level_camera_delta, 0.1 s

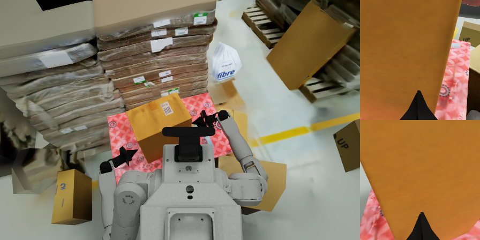R 72 1195 671, -96 25 -11, -11 1 99, 0. L -305 1192 468, 75 25 62, 64 -1 -77, 0. Camera 1452, -2 86 50, 100 2 0

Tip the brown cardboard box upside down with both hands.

R505503495501502500500 L504504494501499500500
